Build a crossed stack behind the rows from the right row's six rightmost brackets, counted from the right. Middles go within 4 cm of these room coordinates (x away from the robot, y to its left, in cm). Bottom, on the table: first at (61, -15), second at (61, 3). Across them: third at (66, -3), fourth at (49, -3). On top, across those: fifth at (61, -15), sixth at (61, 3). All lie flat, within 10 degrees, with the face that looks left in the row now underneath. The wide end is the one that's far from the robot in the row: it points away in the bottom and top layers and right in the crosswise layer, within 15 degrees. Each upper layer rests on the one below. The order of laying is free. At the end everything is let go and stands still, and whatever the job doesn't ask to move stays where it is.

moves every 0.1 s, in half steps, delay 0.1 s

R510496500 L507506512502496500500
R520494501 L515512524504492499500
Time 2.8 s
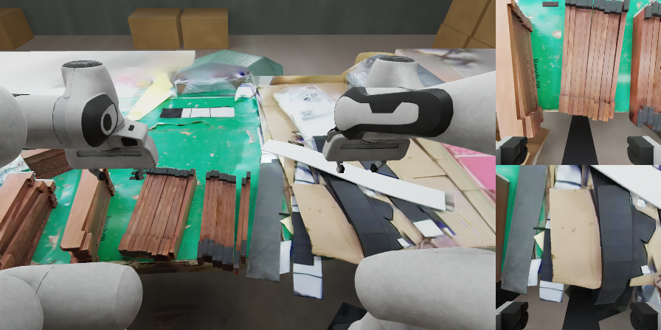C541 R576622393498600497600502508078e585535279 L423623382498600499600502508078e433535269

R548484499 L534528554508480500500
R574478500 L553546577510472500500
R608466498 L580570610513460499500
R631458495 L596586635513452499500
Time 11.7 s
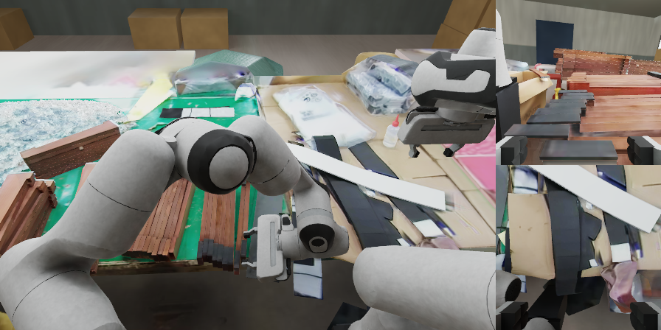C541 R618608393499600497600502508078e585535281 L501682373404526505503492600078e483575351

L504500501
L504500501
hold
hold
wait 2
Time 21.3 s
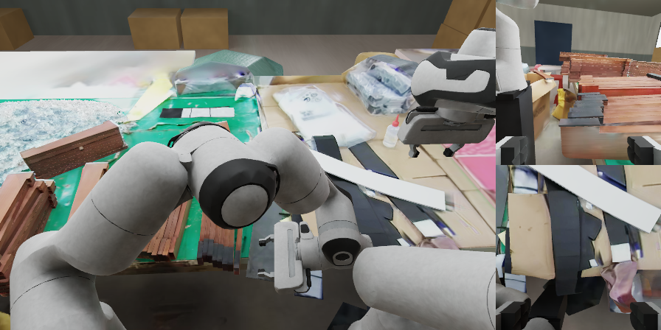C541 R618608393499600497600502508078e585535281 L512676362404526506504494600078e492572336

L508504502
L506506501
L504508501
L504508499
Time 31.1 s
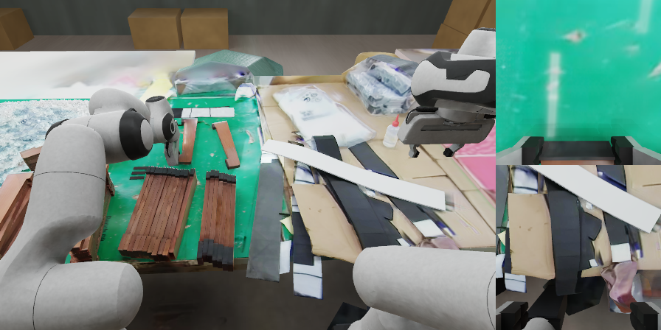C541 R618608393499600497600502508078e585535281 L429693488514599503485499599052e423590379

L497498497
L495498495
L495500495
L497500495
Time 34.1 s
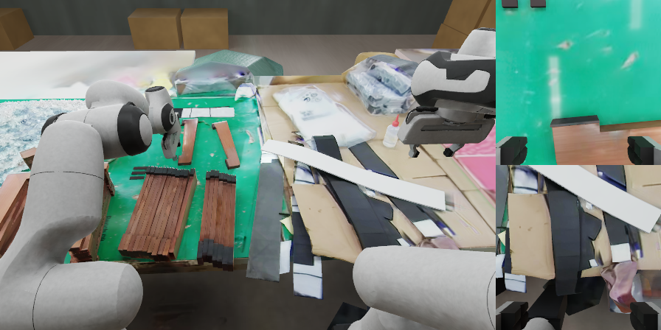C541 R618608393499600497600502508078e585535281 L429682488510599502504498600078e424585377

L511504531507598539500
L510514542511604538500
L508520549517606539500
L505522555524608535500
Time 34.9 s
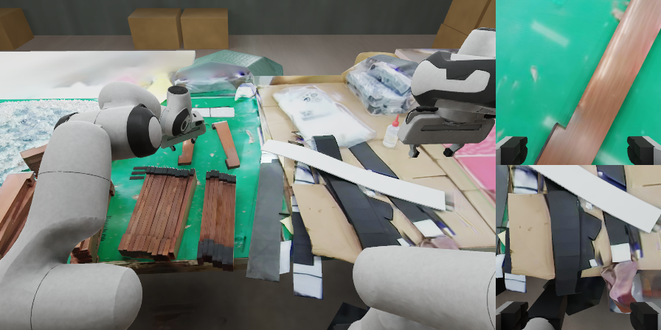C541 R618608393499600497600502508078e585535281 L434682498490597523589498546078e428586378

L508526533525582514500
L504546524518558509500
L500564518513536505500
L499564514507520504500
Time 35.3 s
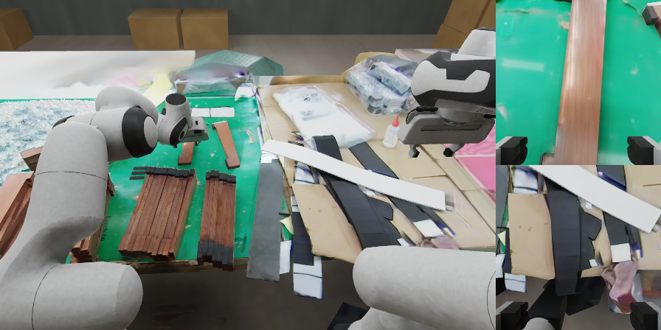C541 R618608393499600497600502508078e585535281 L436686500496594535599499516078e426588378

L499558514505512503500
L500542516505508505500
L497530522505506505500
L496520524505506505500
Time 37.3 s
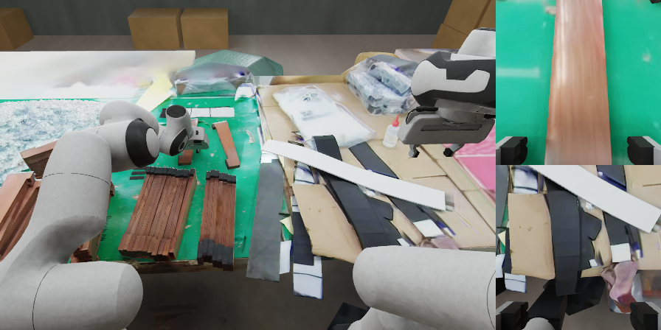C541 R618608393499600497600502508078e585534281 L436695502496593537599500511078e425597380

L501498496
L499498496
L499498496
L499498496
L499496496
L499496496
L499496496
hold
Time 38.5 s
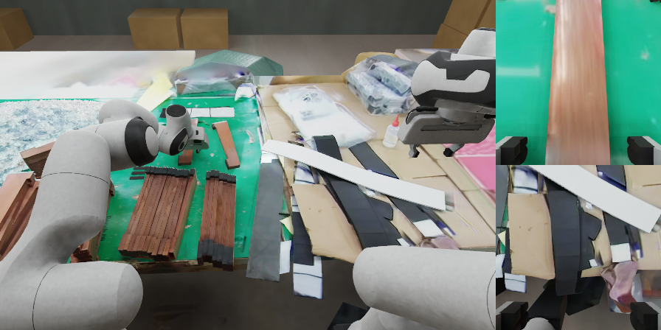C541 R618608393499600497600502508078e585534281 L436694502496593536599500510078e425596380

hold
L501502502502500500460
L501502502502500500460
L501502502502500500472
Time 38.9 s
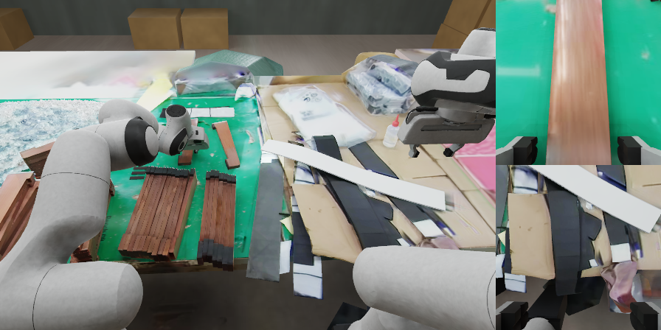C541 R618608393499600497600502508078e585534281 L436694501496593536599500510047e424596380

L501502502502500500488
L501502502502500500488
L501502502502500500488
L500490500
L500478498
L503476470500500500490
L504474443
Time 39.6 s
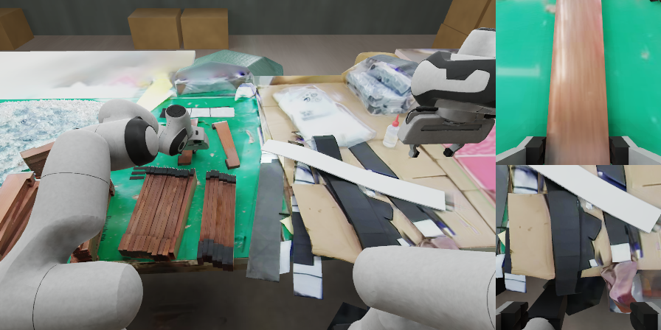C541 R618608393499600497600502508078e585534281 L436694501496593537599500510047e424594380

L505480429
L503486422496496499490
L500492440
L501498461
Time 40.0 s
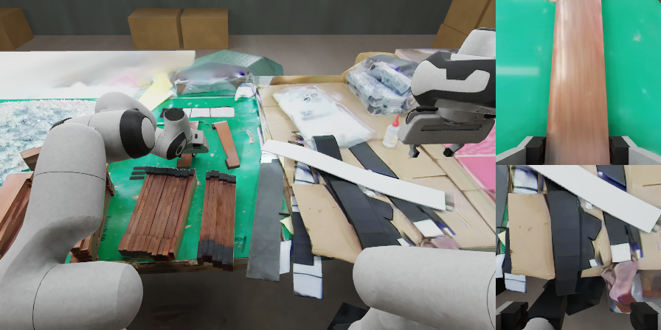C541 R618608393499600497600502508078e585534281 L436693492497593536600500509047e424588378

L500498482
L502498492
L503498497
L503498497
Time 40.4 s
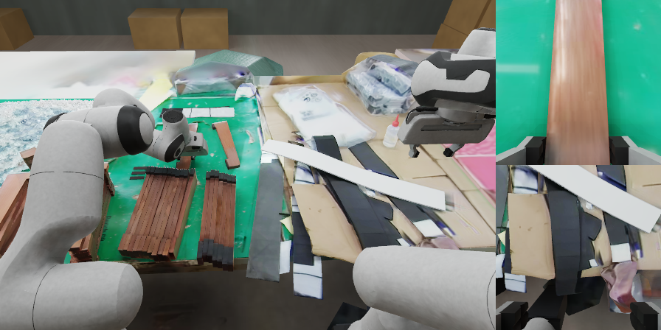C541 R618608393499600497600502508078e585534281 L436694490497594535600499509047e424585377

L502496499
L502496499
L500496498
L500496498
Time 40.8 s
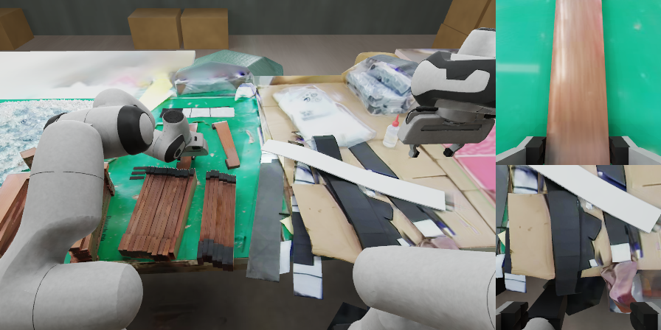C541 R618608393499600497600502508078e585534281 L437694490497593535599499510047e424585377

L498496500
L498496500
L500496502
L500496502
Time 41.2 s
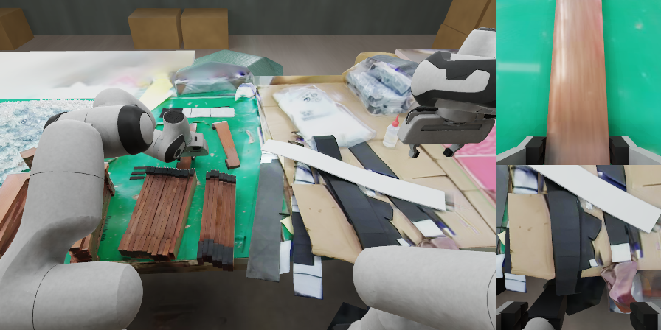C541 R618608393499600497600502508078e585534281 L436694489496594535599500511047e424584377

hold
hold
hold
hold
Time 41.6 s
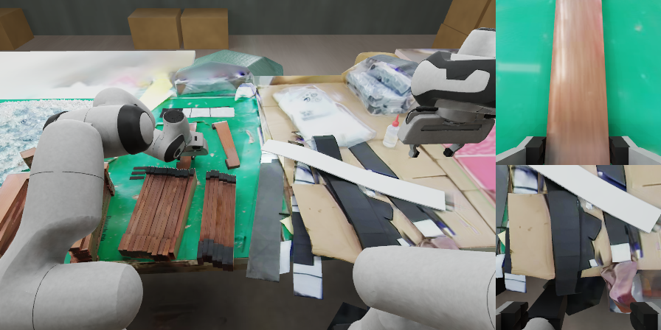C541 R618608393499600497600502508078e585534281 L436693490496593536599500511047e424584377

hold
L502502500500500500519
L500502500500500500519
L500502500500500500516
hold
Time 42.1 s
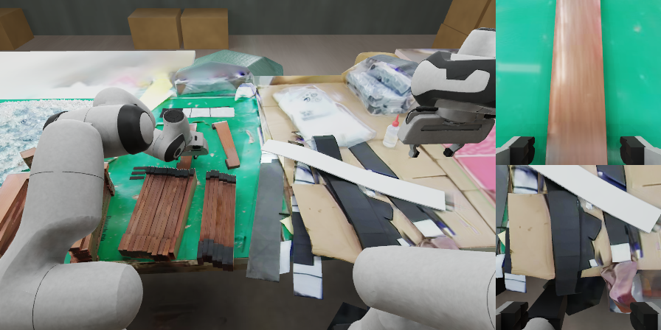C541 R618608393499600497600502508078e585534281 L437693490496593536599500511067e425584377

L500504500
L500506498
L500506498
L500506498
L500492500494500501514
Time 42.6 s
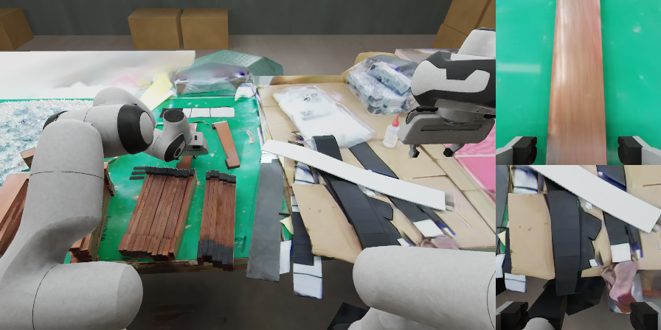C541 R618608393499600497600502508078e585534281 L437693490496593536599500511063e425584377

L500476500490500500514
L500442500478500499509
L503410503468500496500
L518368494456494493500
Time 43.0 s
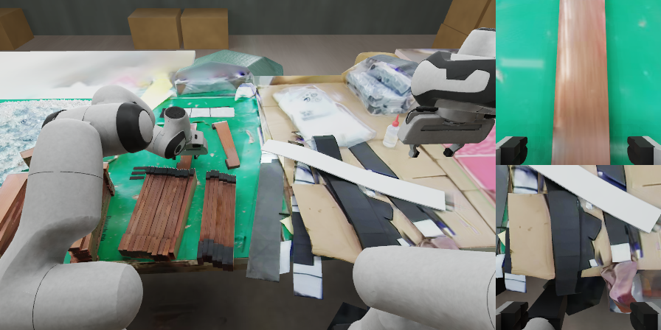C541 R618608393499600497600502508078e585534281 L436689488493596527599504513078e425581376

L531342483450488488500
L570370449466470486500
L606408419485456484500
L632458392505442489500
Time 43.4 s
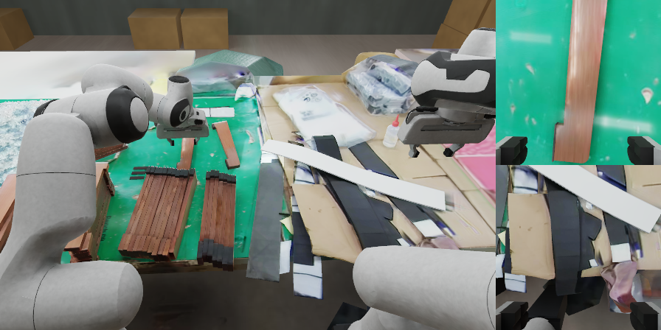C541 R618608393499600497600502508078e585534281 L441667485492599508596505526078e428571371

L642490366510436492500
L638498357517434498500
L627494354518432500500
L619486358521432505500
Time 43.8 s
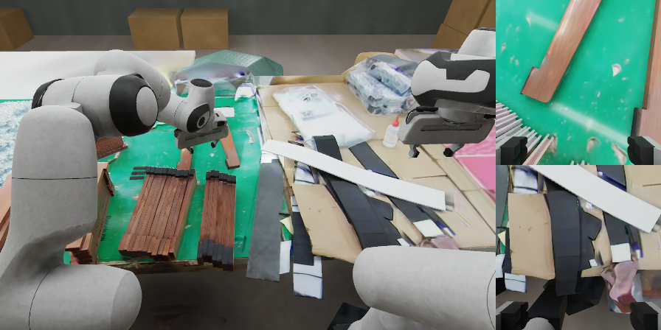C541 R618608393499600497600502508078e585534281 L464668467490599511582502557078e438560363

L616482364520434509500
L614482363521436514500
L612486363523438516500
L603490357523440522500
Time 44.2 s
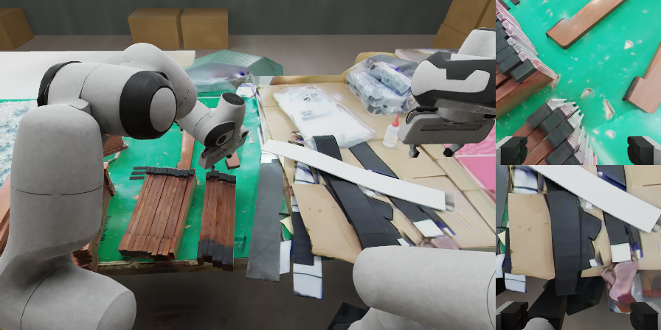C541 R618608393499600497600502508078e585534281 L482666447477596517557499582078e450551352

L597494351522442528500
L585498346522446536500
L578500344521450542500
L566506341519456548500
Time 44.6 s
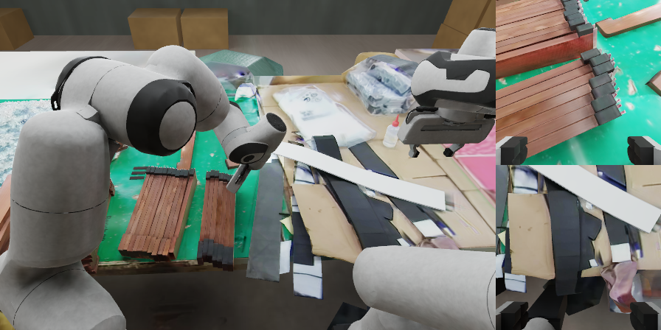C541 R618608393499600497600502508078e585534281 L497666424455588517529497596078e461548342

L558510341518460552500
L545516342515468557500
L538526345512472561500
L537534349507474562500
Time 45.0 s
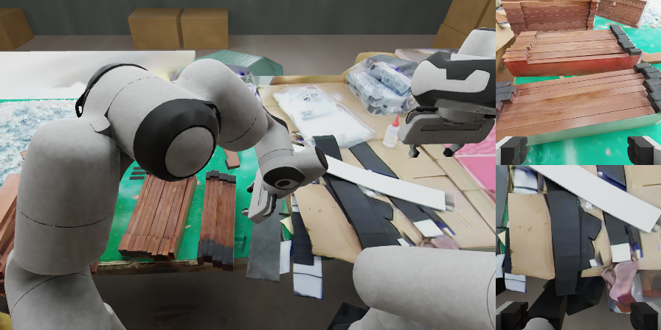C541 R618608393499600497600502508078e585534281 L503665398428568514512492599078e472550334

L539540351504476561500
L537550365499476555500
L534556381494476550500
L529562406492478541500
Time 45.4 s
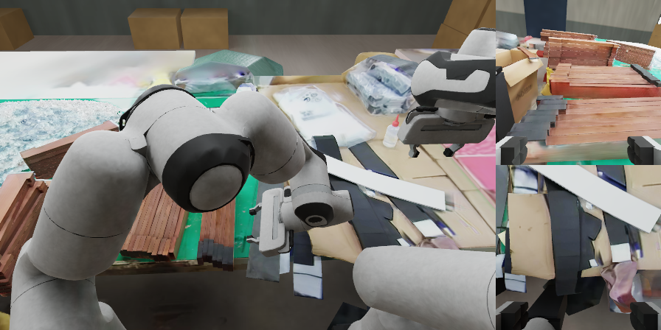C541 R618608393499600497600502508078e585534281 L505668378410541510506488599078e484558330

L525564426490478533500
L522556446490482522500
L519548457490484514500
L518534467488486505500
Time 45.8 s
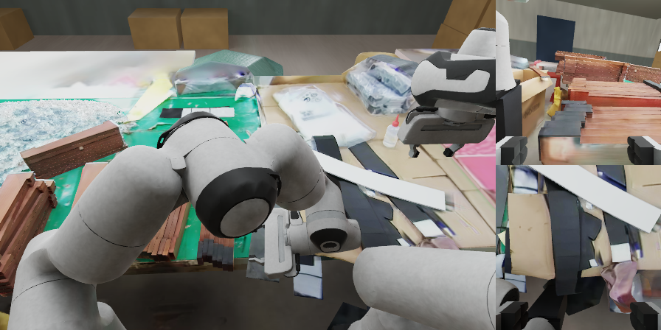C541 R618608393499600497600502508078e585534281 L506674370404526506502487599078e492567330

L519522474489488501500
L520516476488490499500
L518514478488490497500
L518516476488490497500
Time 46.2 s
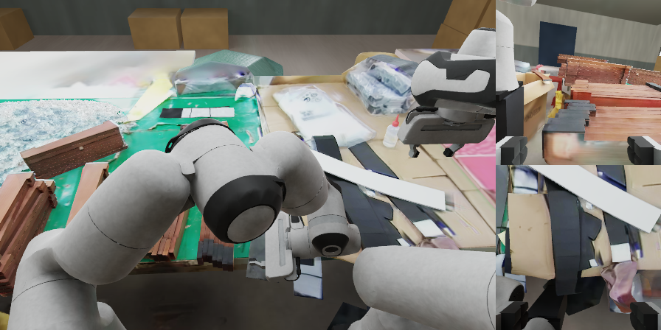C541 R618608393499600497600502508078e585534281 L506675370403524505502487599078e494570331

L516516475488490497500
L513516481490492498500
L509512488492496498500
L505508495494498501500
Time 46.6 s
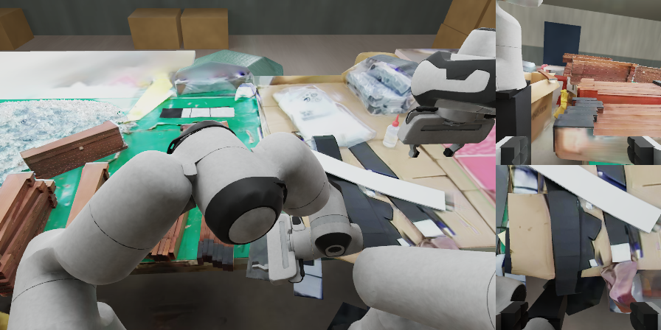C541 R618608393499600497600502508078e585534281 L508677367403526500497490599078e495571331

hold
hold
L499498504
L498496501
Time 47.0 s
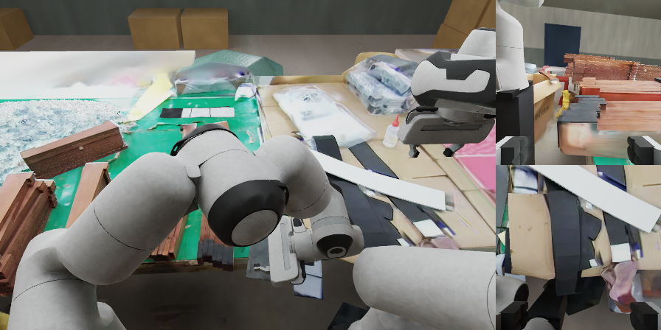C541 R618608393499600497600502508078e585534281 L508677367403525499497492600078e495572331

hold
hold
hold
hold
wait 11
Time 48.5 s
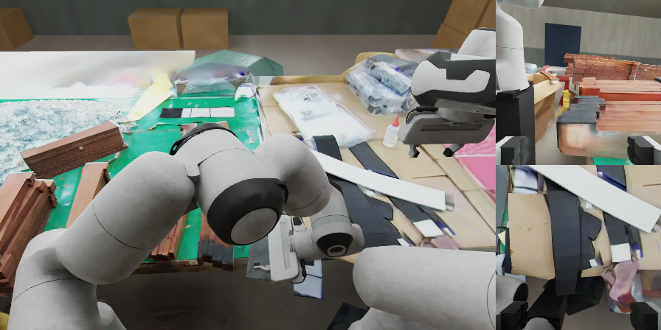C541 R618608393499600497600502508078e585534281 L508677367403525499497492600078e495572331

hold
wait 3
L485504501
L471506501
L449510500500502498500
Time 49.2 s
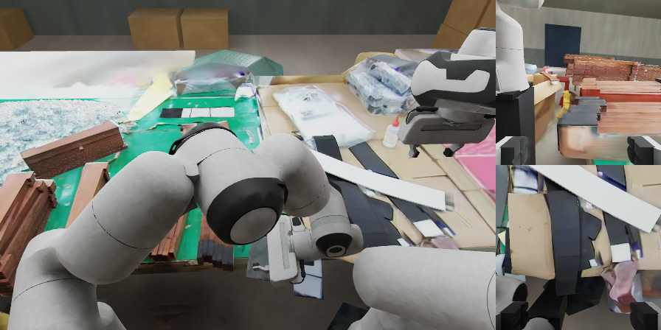C541 R618608393499600497600502508078e585534281 L507677366403525499497493600078e494571332

L432512502
L427512505
L428510507505504497500
L444512509505506497500
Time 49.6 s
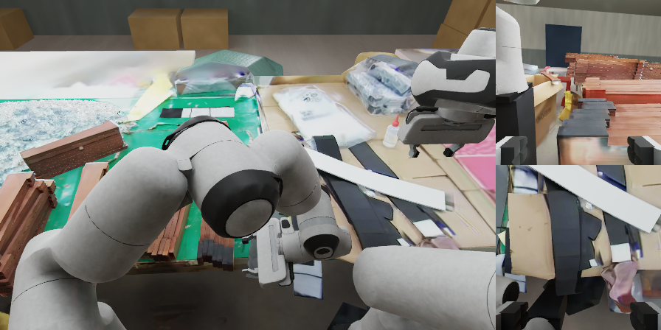C541 R618608393499600497600502508078e585534281 L498679365403525497495495600078e492568332

L456516512505506497500
L470514513506508499500
L480514516506508499500
L490510516506508499500
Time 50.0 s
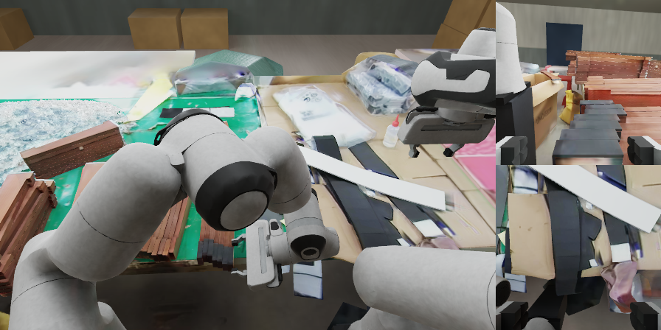C541 R618608393499600497600502508078e585534281 L492681364403526497495495600078e490566333

L496506517506506499500
L498504518506506499500
L498504518506506499500
L498504518506506499500
L498502518506506499500
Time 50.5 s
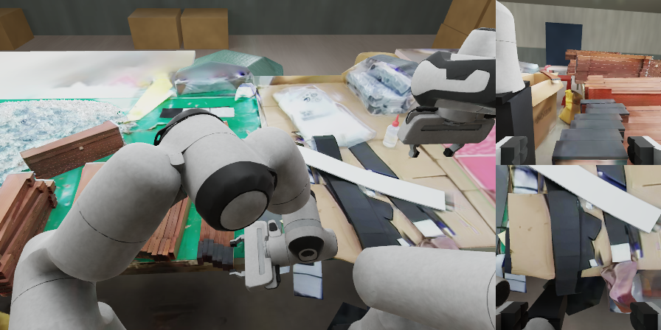C541 R618608393499600497600502508078e585534281 L492682365404526498496494600078e490566333

L499502514504506501500
L500502510
L499502504
hold
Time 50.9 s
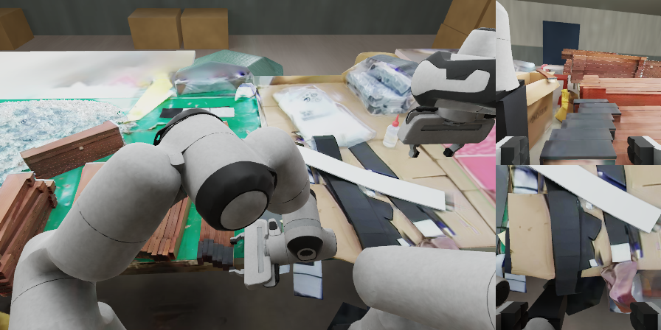C541 R618608393499600497600502508078e585534281 L492682366404526500498493600078e490566333

hold
hold
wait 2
L502502500500500500463
L502502500500500500463
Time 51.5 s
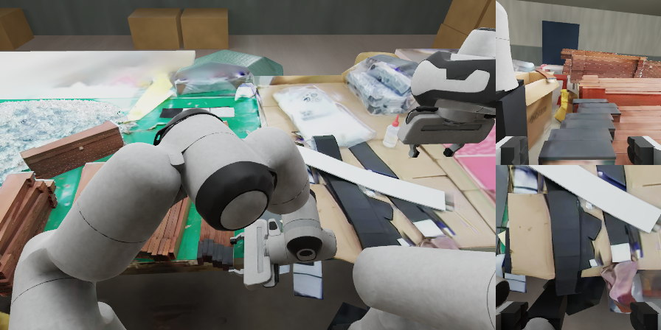C541 R618608393499600497600502508078e585534281 L491682366403526500498493600063e490566333

L502502500500500500478
L502500500500500500490
L502500500500500500490
L502500500500500500490
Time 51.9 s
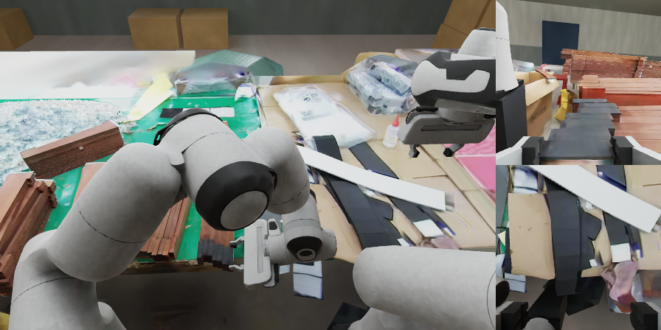C541 R618608393499600497600502508078e585534281 L492682366404526501499493600052e490565332

L508488502
L514474503
L521438514500508492490
L525404525500514484490
L519376548497528468490
L505360563494538457490
L474384580490544448490
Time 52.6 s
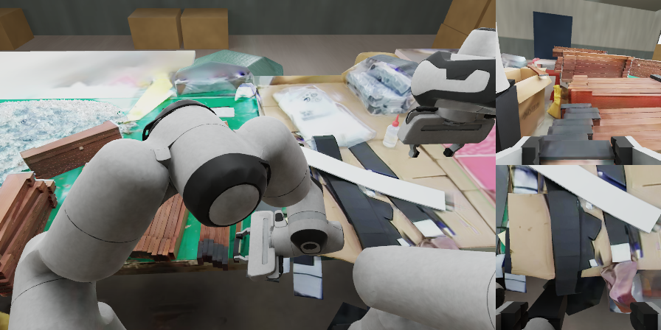C541 R618608393499600497600502508078e585534281 L497671373408536512509491599052e483557329

L447412590485546445490
L424448599480546446490
L413472602478546447490
L413484604475546451490
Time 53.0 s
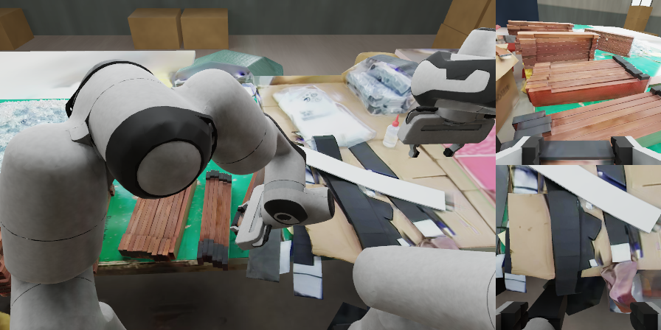C541 R618608393499600497600502508078e585534281 L492662389427562530531492595052e466542326

L417488603473546452490
L422486606470548454490
L423484611470548454490
L419484620470550455490
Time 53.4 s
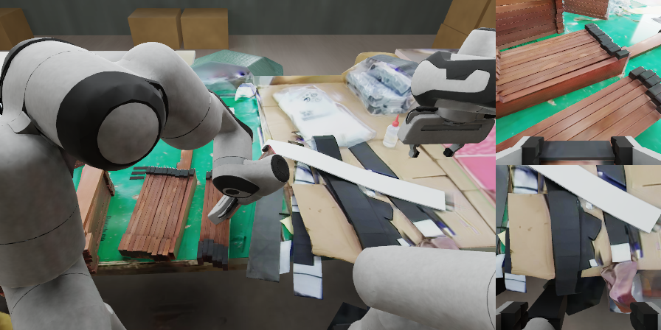C541 R618608393499600497600502508078e585534281 L481663406454582532552495585052e452537327

L418484622471548460490
L437486589478532472490
L444490587477528476490
L461496573482522483490
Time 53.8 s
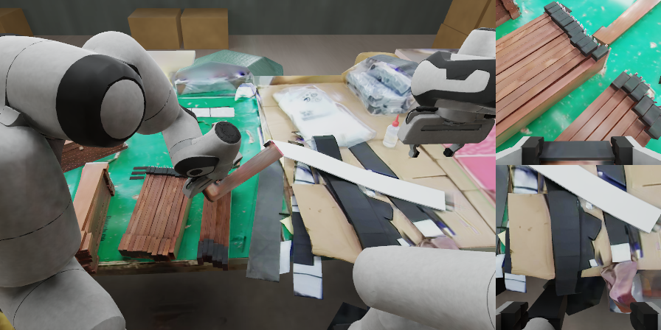C541 R618608393499600497600502508078e585534281 L468662421475593528568496574052e445536331

L461502589478526480490
L464504588482522483490
L441508613478524480490
L452508595483518484490
